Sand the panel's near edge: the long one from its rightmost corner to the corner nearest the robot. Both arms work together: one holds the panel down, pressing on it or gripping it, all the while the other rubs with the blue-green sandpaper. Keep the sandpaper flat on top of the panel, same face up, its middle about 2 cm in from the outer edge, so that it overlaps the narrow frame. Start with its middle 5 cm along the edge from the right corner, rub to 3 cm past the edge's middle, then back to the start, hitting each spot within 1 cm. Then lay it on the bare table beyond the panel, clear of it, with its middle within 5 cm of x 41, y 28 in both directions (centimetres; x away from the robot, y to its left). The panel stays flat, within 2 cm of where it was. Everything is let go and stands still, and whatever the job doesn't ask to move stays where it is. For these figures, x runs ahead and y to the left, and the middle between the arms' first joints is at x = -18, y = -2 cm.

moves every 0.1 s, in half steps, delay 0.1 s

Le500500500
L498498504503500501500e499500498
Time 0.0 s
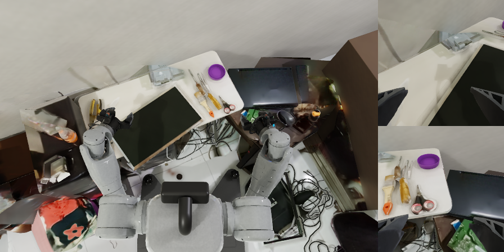C569 R565786373477558578596503526080e552779257 L416784375522557579596503472079e430780257

L495494508504498502500e496500498
L494492509505496504500e492498495
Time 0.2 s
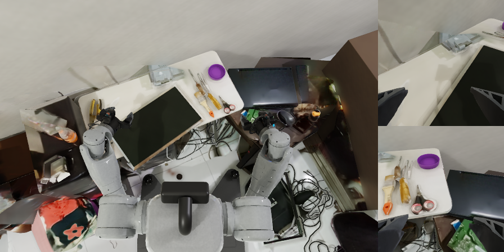C569 R565786373477558578596503526080e552779257 L416784376521556580596504472079e429780257

L495488510508496505500e491498494
L492484514510496505500e491498494
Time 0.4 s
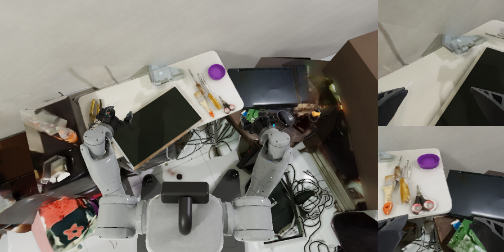C569 R565786373477558578596503526080e552779257 L415783377519555582596506474079e429780257

L492480517510496505500e489498493
L490478518513494506500e486498492
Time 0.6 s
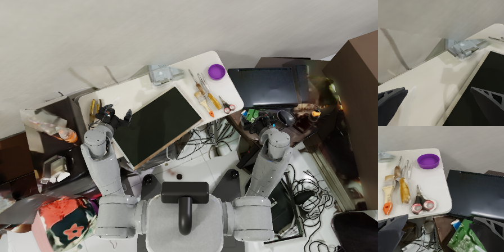C569 R565786373477558578596503526080e552779257 L414781379517552584597508476079e428780256

L488476519515492505500e486496490
L490476518514492503500e485496488
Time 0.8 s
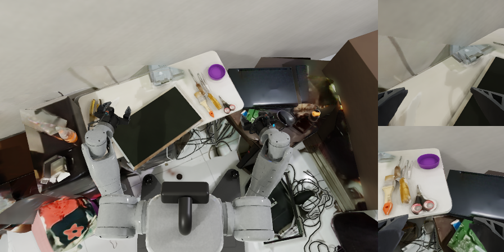C569 R565786373477558578596503526080e552779257 L413778381513547587597511479079e427779255

L487472517514490503500e484496489
L486470518515488502500e483496487
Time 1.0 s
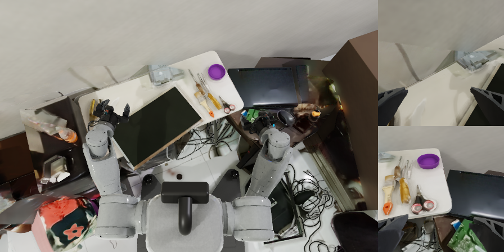C569 R565786373477558578596503526080e552779257 L411775383510543590598513483079e425779254

L486470516517488501500e483494487
L484472512516486499500e482494486
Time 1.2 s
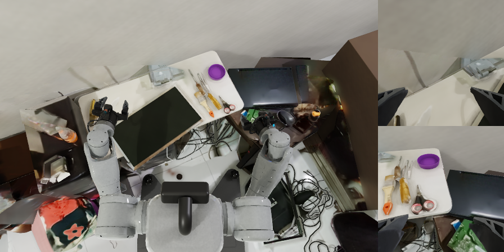C569 R565786373477558578596503526080e552779257 L410772385505537593598514489079e423778253

L482474509514484496500e480494487
L481478507513482494500e480492487
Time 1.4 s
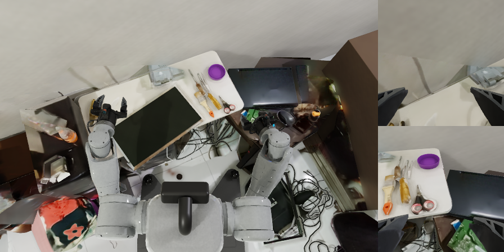C569 R565786373477558578596503526080e552779257 L407769386500532595599513496079e421778252

L479482504512480493500e480492487
L476490499509478492500e480492487
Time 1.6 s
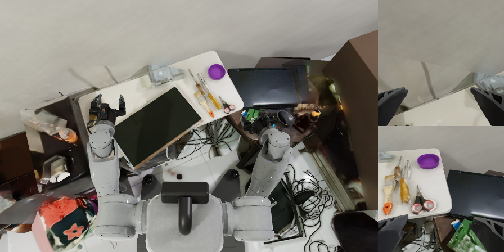C569 R565786373477558578596503526080e552779257 L405766387494527596599510504079e419777251

L474496493508478490500e479492485
L474504488504478488500e479490485
